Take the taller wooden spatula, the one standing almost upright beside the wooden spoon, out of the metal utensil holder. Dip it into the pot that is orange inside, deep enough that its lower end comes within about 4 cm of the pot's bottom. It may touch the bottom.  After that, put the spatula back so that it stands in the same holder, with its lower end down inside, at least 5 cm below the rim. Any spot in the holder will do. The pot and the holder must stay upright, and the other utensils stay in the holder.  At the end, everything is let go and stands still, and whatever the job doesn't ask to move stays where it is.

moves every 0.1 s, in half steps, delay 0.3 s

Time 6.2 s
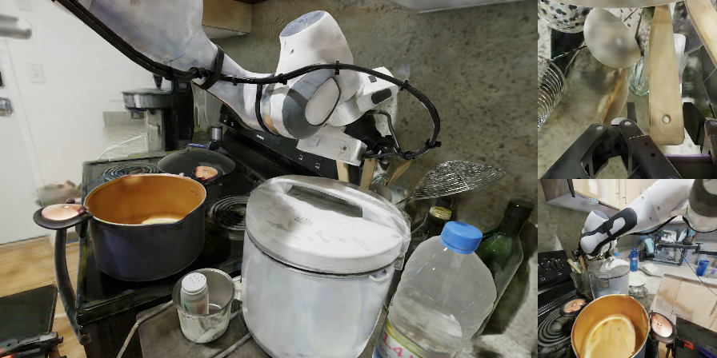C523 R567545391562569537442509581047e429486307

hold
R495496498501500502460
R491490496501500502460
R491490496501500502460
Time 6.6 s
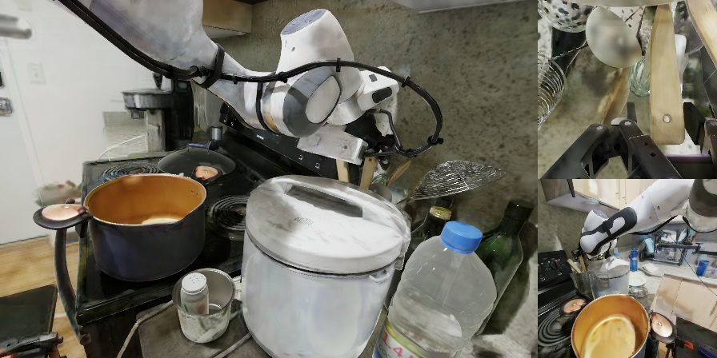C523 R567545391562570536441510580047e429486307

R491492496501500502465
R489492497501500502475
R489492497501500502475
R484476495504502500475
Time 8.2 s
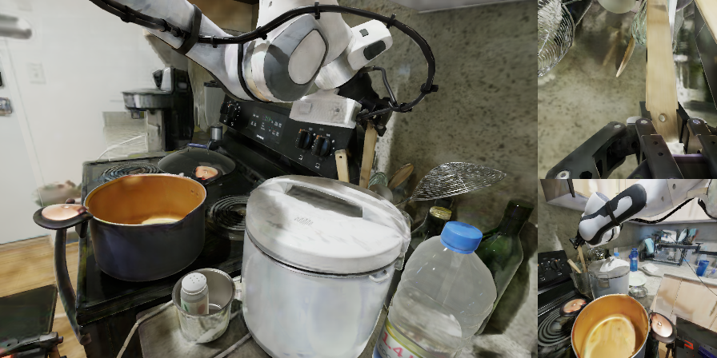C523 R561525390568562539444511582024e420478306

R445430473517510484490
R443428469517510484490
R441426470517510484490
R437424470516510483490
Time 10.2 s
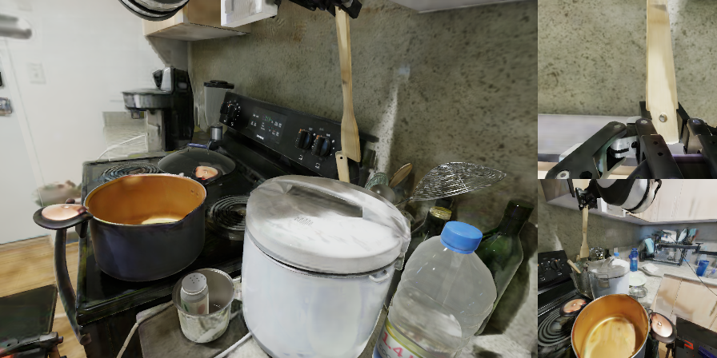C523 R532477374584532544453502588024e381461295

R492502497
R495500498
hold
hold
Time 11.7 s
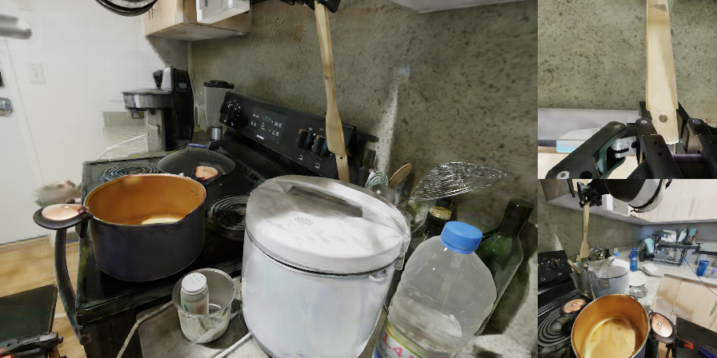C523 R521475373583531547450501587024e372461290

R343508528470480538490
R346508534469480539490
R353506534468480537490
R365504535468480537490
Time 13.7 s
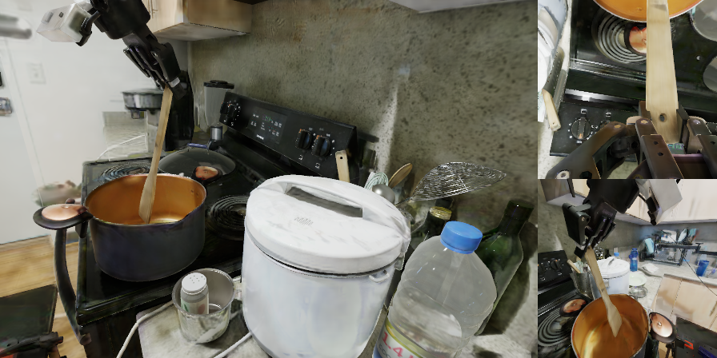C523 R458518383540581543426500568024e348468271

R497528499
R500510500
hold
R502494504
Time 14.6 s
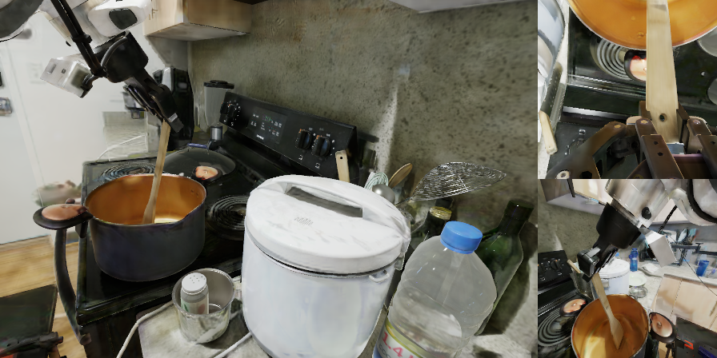C523 R456531382541581543427501568024e347468271

R507498496
R507498496
R504498498
hold
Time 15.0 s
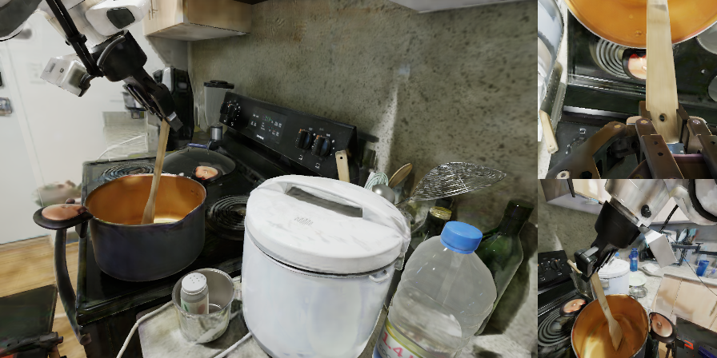C523 R456531383541580543428500569024e347468271

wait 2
R503474501
R504448503
R506404503
R505374502
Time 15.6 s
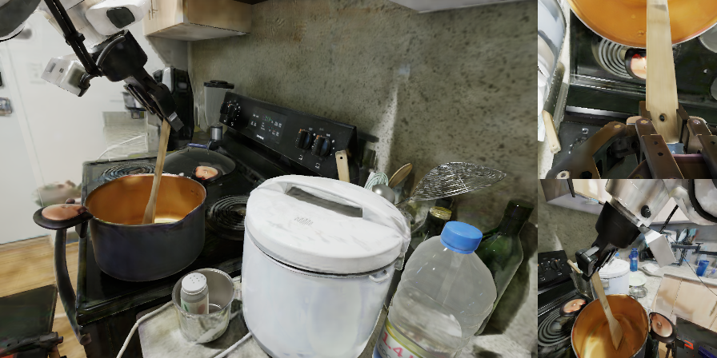C523 R457531382542580542428501570024e346468272

R507352501
R509344500496500505490
R512344498494500506490
R519348497494500506490
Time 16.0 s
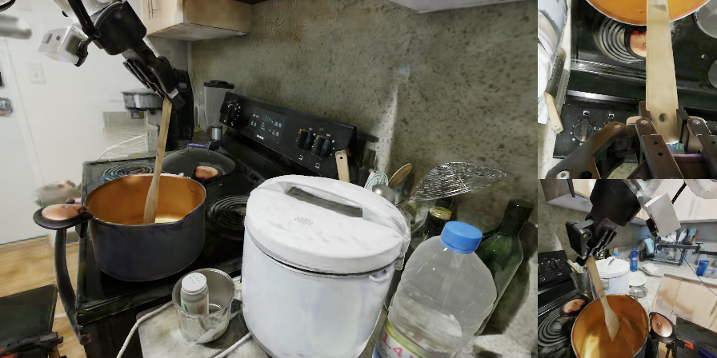C523 R457518384543579544428500570024e345468271

R539360493495502503490
R559372492497504499490
R576406489503510492490
R583432486510514485490
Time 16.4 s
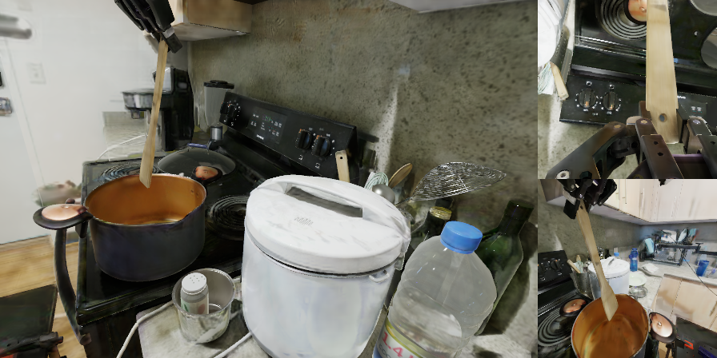C523 R457493384544578545428500570024e345468272

R590460482514518479490
R597474478519522472490
R606490474522524468490
R608506470525524466490
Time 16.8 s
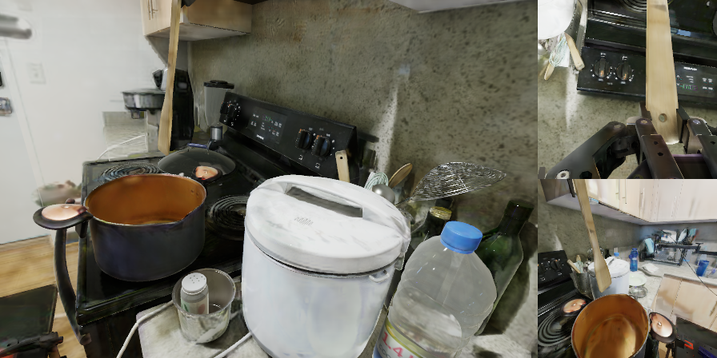C523 R466477382551573546432501573024e348467275

R608516470525524466490
R608520473525526466490
R618526479520522469490
R627528483516520474490
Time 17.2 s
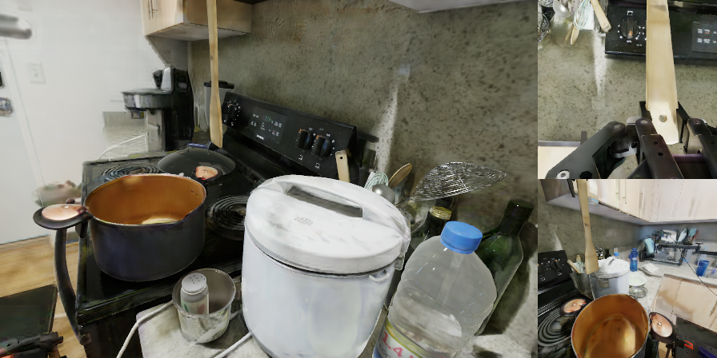C523 R481472379567556548442502581024e348466278

R639534490511516478490
R649536496510514481490
R651536504509514482490
R643530513509512482490
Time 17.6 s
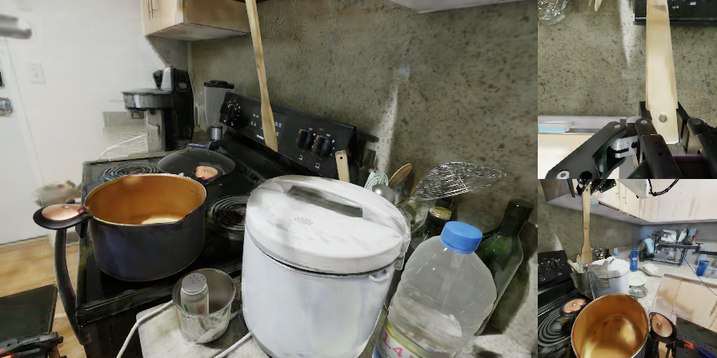C523 R497474375581539544452501588024e351464286

R612520515507508487490
R600522518505506493490
R592522519504504498490
R588530526503504501490
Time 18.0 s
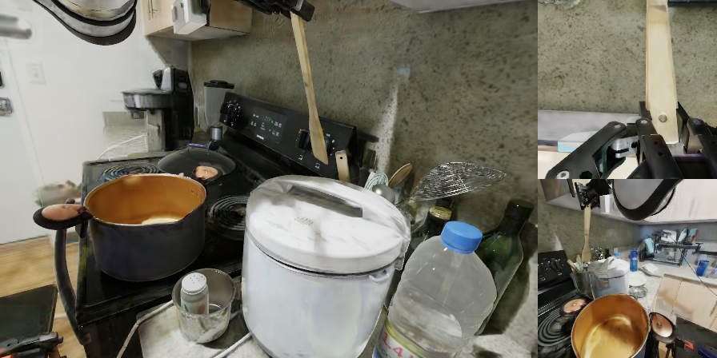C523 R516480374587529539459502591024e363462299

R583534529501504502490
R565522520
R559526518502502504490
R557530518503504505490
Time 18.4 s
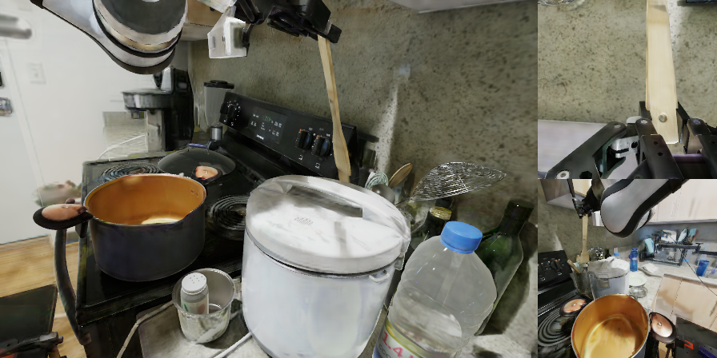C523 R528487377589529536462502592024e374463308

R556538516500502509490
R551542511499502512490
R549542508498502513490
R547542507497502515490
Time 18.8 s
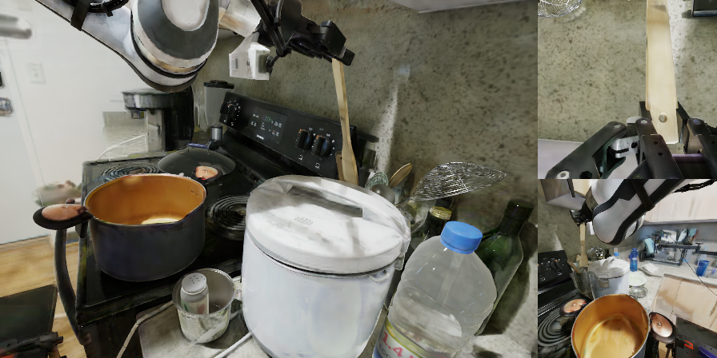C523 R536495380588531535463502593024e383465314

R544540506497502515490
R540536508494502514490
R539532509494500514490
R538530512493500513490
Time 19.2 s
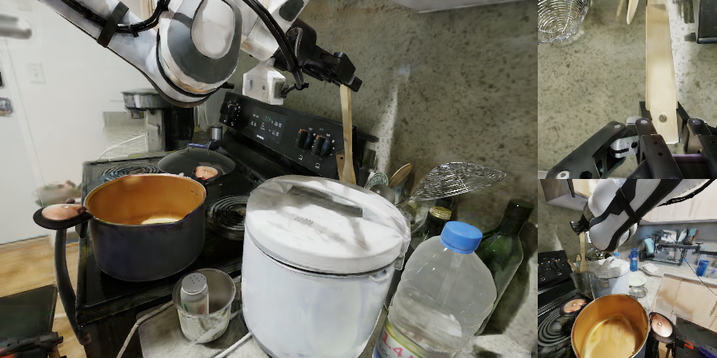C523 R543505382586538534463501593024e390467316

R538526507492500511490
R537522505491500509490
R530508505492500506490
R522496504493500504490
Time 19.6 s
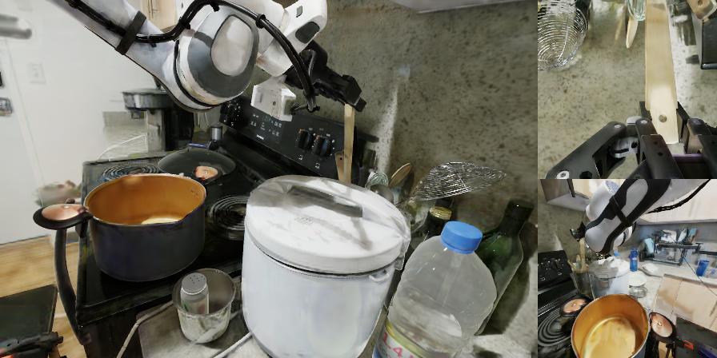C523 R547514383583545533464499593024e396468316

R516486505494500501490
R514482504
R511480503
R511480503
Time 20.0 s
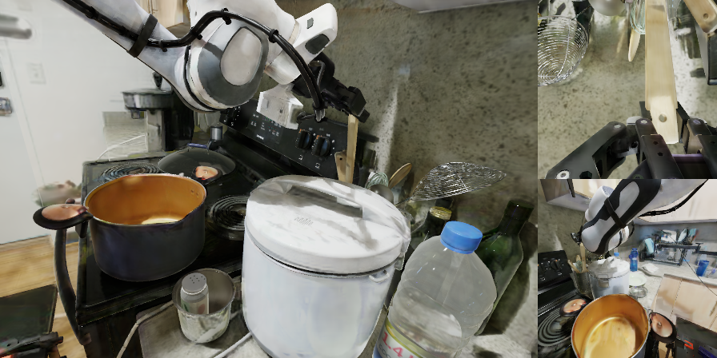C523 R549518384581549532464498593024e400469316

R508482503
R506488503
R504494503
hold
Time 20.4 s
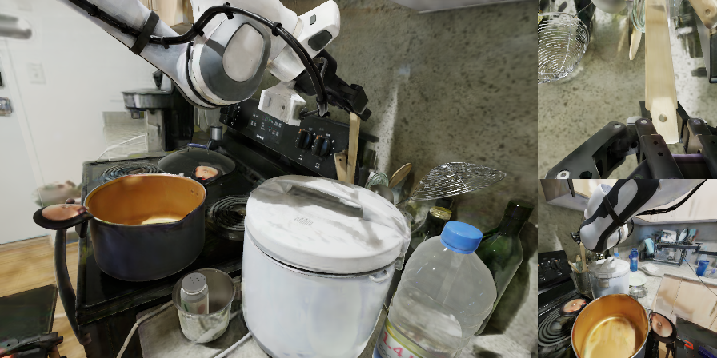C523 R550517384581549532464500593024e400470317

hold
hold
hold
hold
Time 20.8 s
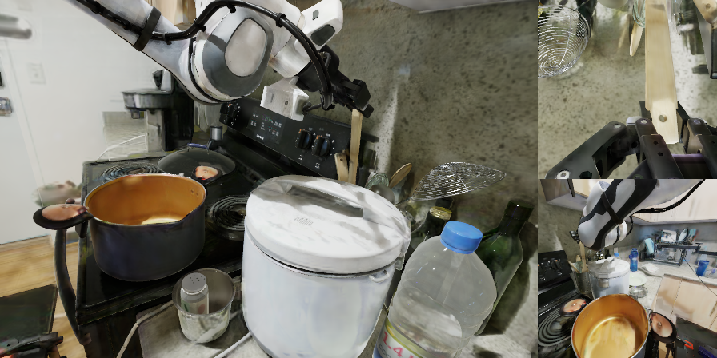C523 R551516384581549531464501593024e400470317

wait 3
R504506498
R506512499
R506514499499500503490
R509518500
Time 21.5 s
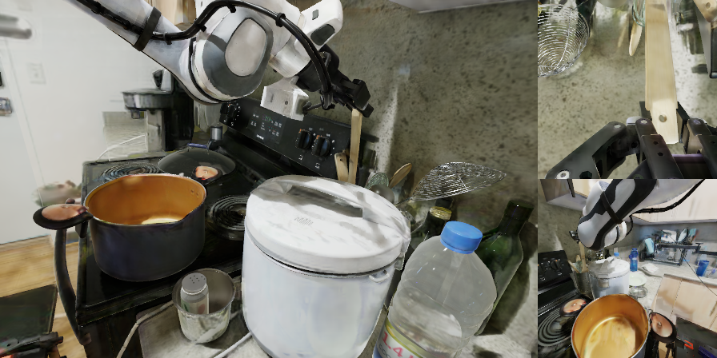C523 R551516384581549531464501593024e400470317

R510518502
R510516502499498503490
R513516502497498504490
R513516502
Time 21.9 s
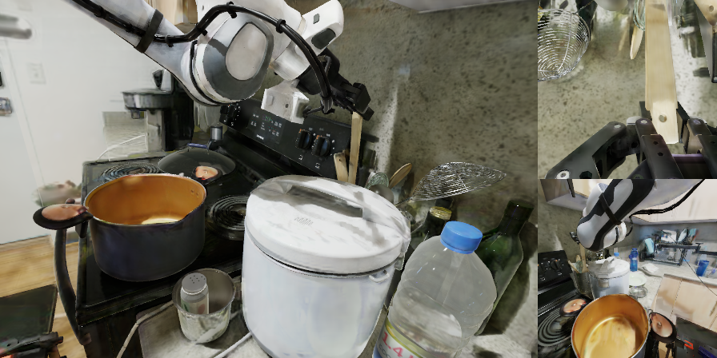C523 R551518384581550531464501593024e400470318

R513516502498500505490
R512516505e508510516
R512516505e509510518
R511516508497498504490
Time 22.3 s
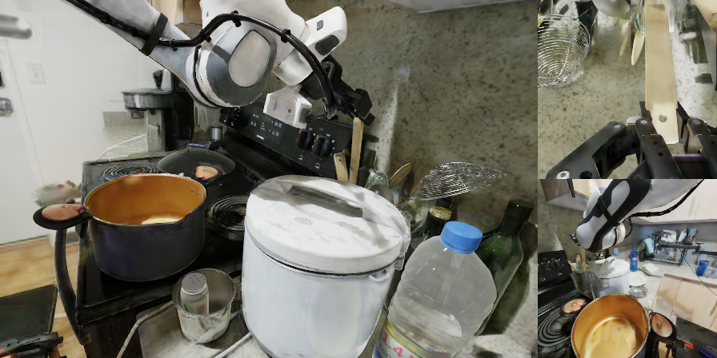C523 R553520384580551531464501593024e402471319

R509516509
R511516508498498505490
R510514506
R512516505e508510516
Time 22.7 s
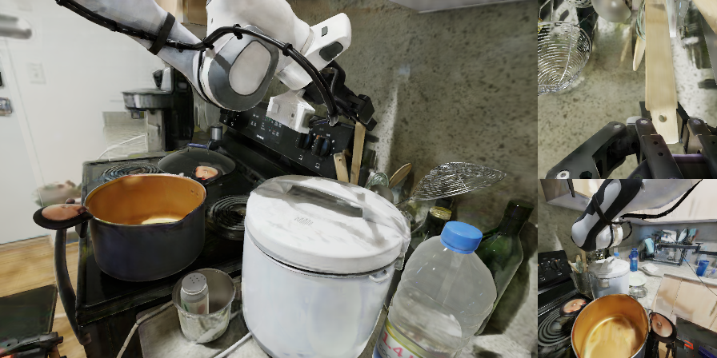C523 R554523384580553530464501593024e403472320

R513516502498498505490e508512519
R512514505
R511514508
R514514504497500504490
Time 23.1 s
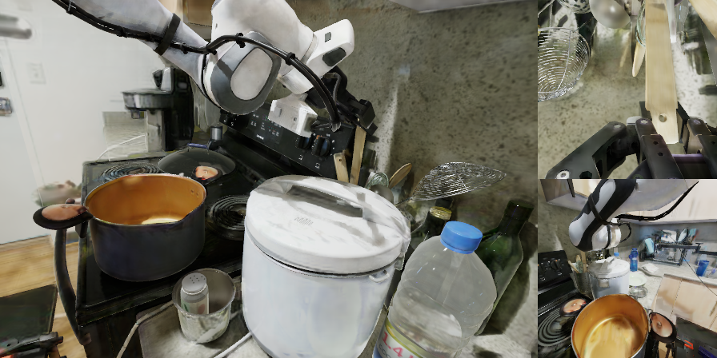C523 R555525384578554530464500593024e404473322

R512514501
R513516500497500504490
R515516499
R516516496497500504490e508514519
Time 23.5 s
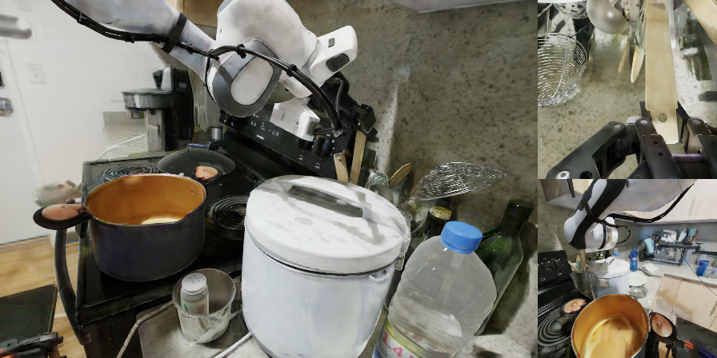C523 R556527385577556530463500593024e405475324

R517516498e508514520
R515516499498500505490
R513514502
R514514501496500505490
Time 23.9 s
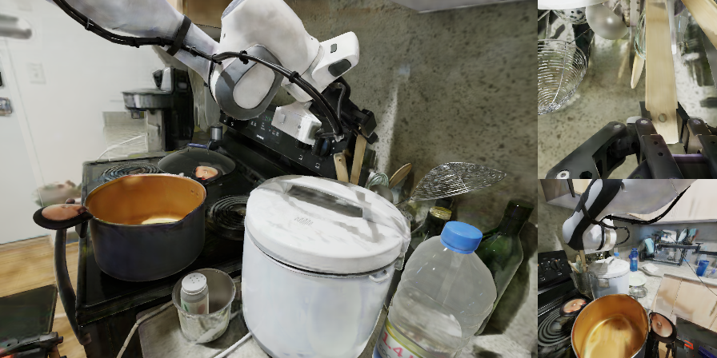C523 R557530386577557530464500593024e405476326

R513518500
R514520497
R514524497498500505490
R516526496497500506490e509518522
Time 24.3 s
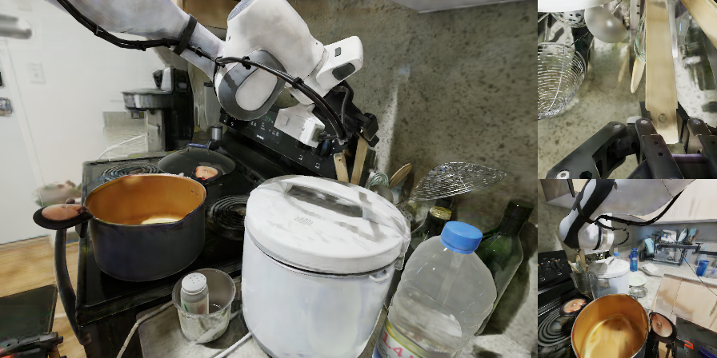C523 R558531386576558530463500593024e406477328

R515524494497500506490e509518522
R516524496497500506490
R513522500
R512522498
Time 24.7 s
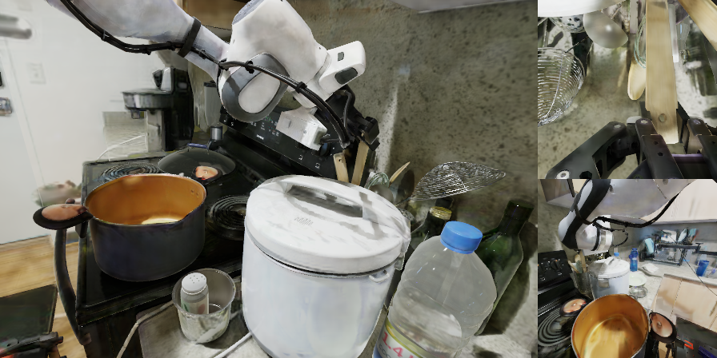C523 R559533386575560529463500593024e407479329

R514524497498500505490
R515524494498500505490
R517522493498500505490e511518517
R517522493498500505490e510518519
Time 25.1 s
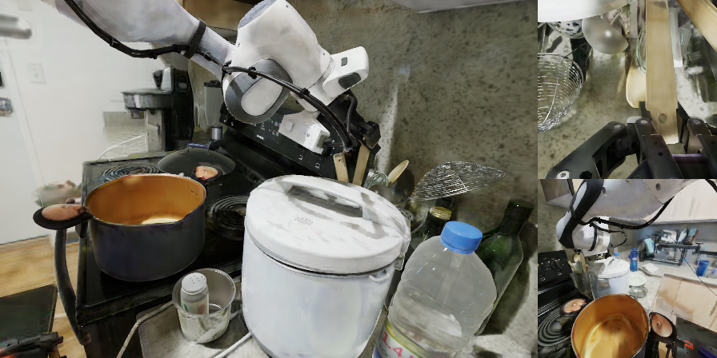C523 R560536387574561529463500593024e408480332

R517522493497500506490
R516520496
R516522496
R515522494497502504490
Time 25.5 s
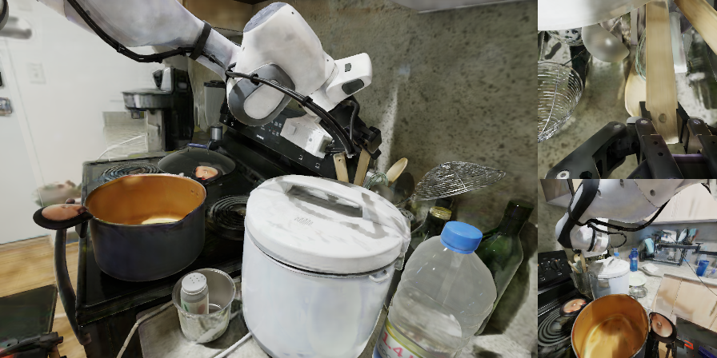C523 R562538387572563529463500593024e409482333

R514520493
R513516491
R512510489
R511506487
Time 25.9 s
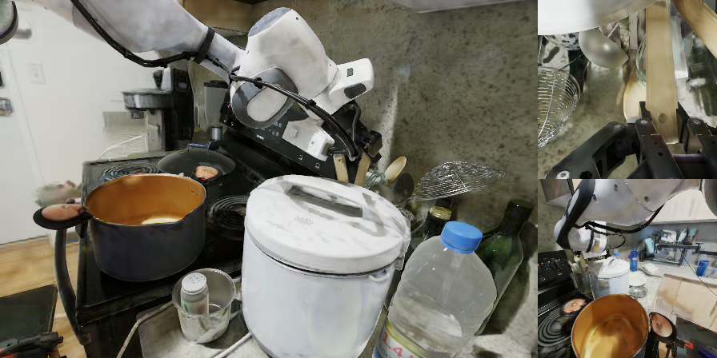C523 R562541388571564528463501593024e410484335

R511504487
R511504487
R510504488
R507502492
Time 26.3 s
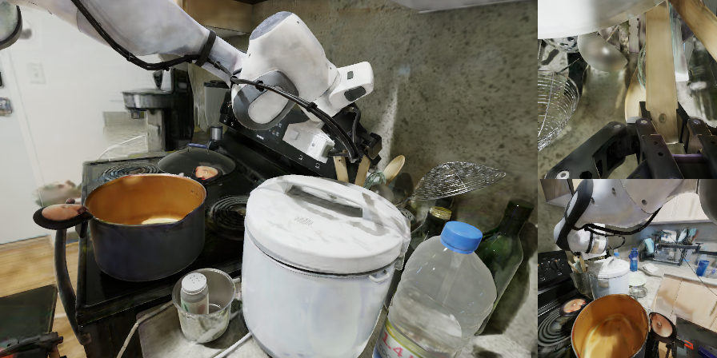C523 R563542388571564528463501593024e410485336

R505502497
hold
R500500504
R497500504
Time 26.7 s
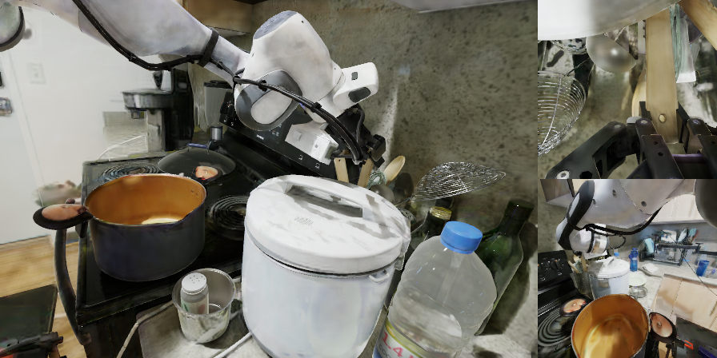C523 R564542386571565527463501593024e411485336

hold
hold
hold
hold
hold
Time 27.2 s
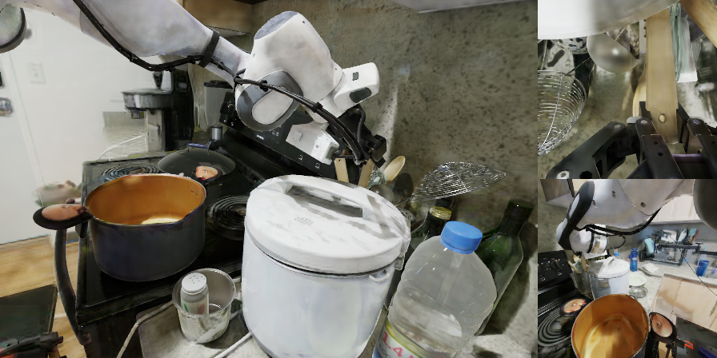C523 R564542387571565527463501593024e411485336

hold
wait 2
R500498500500500500529
R500498500500500500529
R500498500500500500529
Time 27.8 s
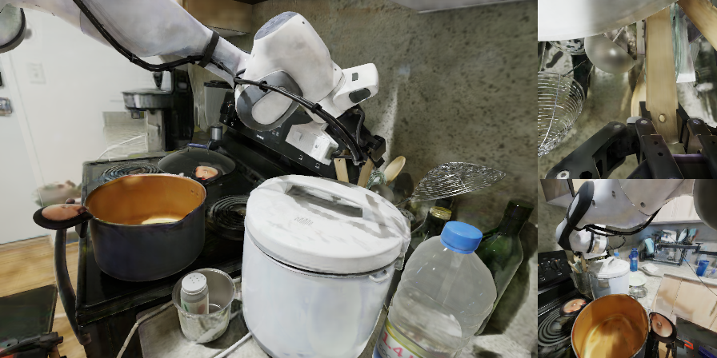C523 R564542387571565527464501593024e411485336

R499498498500500500521
R499500498500500500511
hold
hold
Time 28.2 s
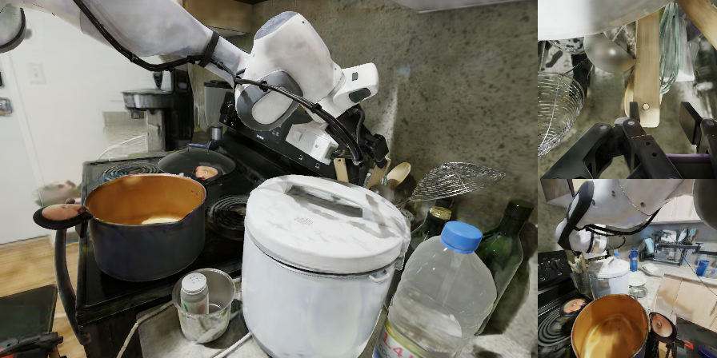C523 R564542387571565527464500593047e411485336

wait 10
R483492493
R468482487
R443466478
R421456470
R405450462
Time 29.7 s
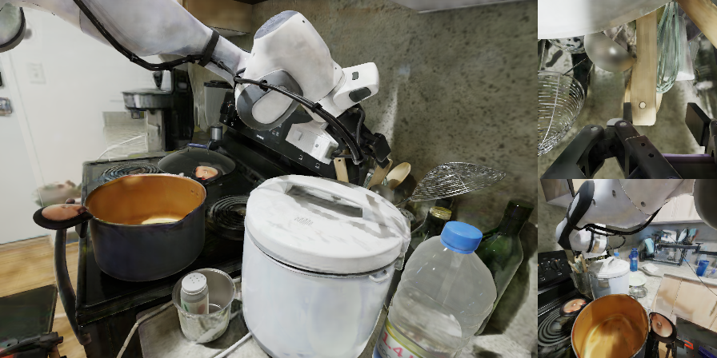C523 R564542387571565528464500593054e410484335

R397452459
R402462459
R410472462
R429486468
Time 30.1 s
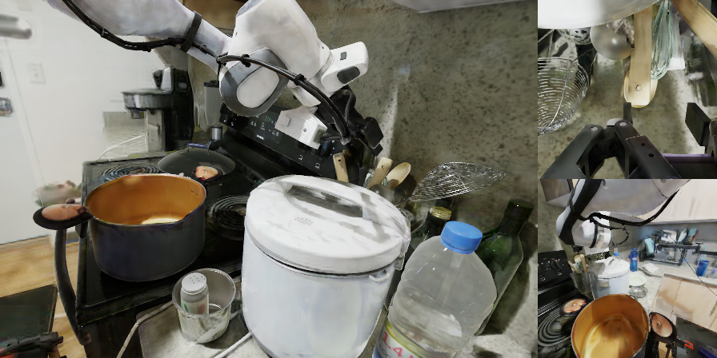C523 R557534384572564527463502593054e404478331

R445494473
R464502478
R478504484
R489504488
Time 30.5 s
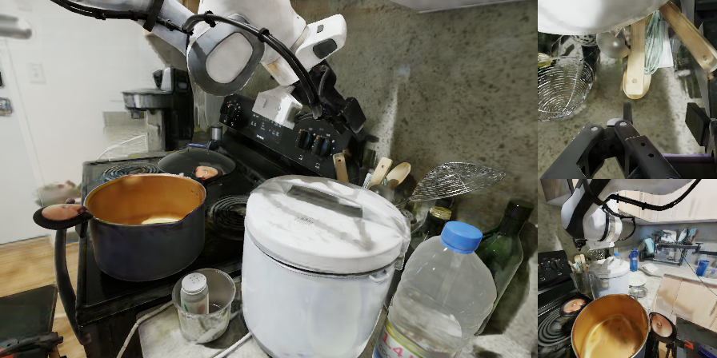C523 R546527381571565528463501593054e394471324

R494504489
R495502491
R498502492
R497500495
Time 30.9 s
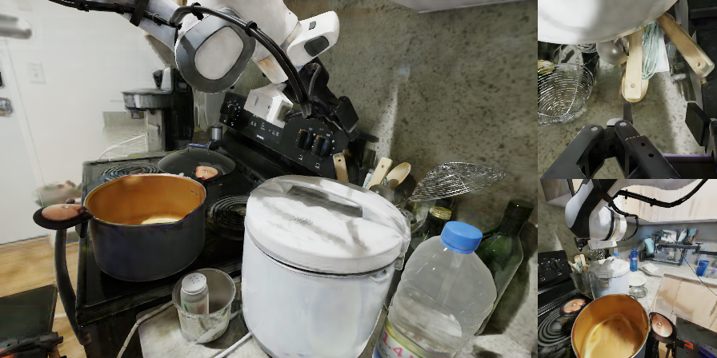C523 R542527379570565528463500593054e392469321

R498500496
hold
hold
hold
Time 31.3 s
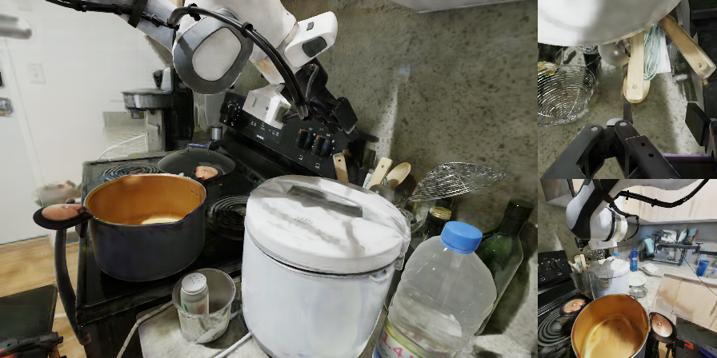C523 R542527379571565528463500593054e392469321

hold
hold
hold
hold
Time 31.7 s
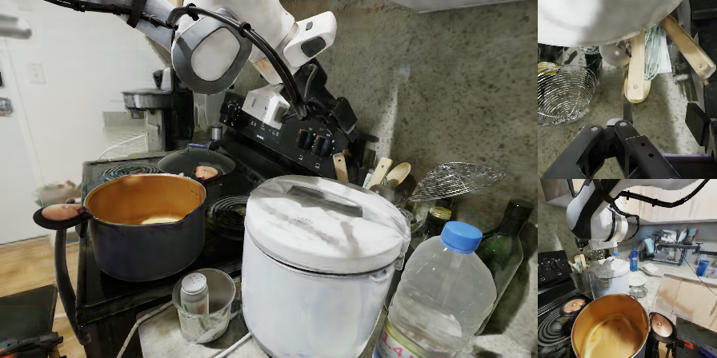C523 R542527378571565528464500593054e391468321

hold
hold
hold
hold
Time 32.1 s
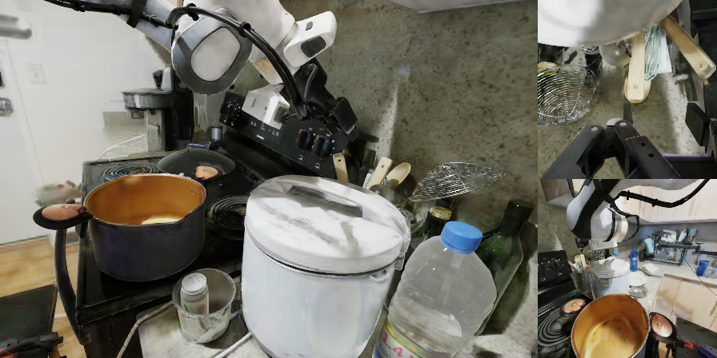C523 R542527378571565528464500593054e391468321

hold
hold
hold
hold
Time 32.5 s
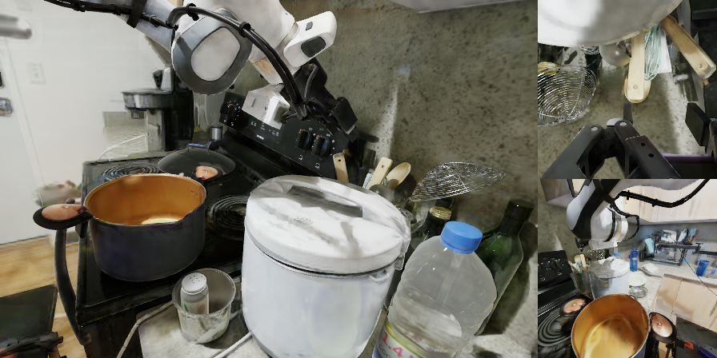C523 R542527378571565528464500593054e391468321

done
